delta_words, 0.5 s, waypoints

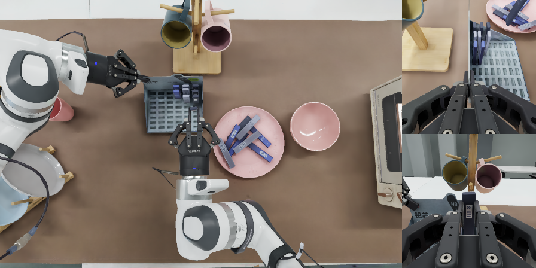R -17 672 136, -1 5 100, 100 -2 1, 18. L -160 724 243, 77 63 2, 2 0 -100, 3. Camera 854, 0 99 12, 100 0 0

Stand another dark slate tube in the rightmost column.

R down 14 away 14 tipnear 1 tipleft 1 close 18 L left 2 down 4 tipleft 1 close 3
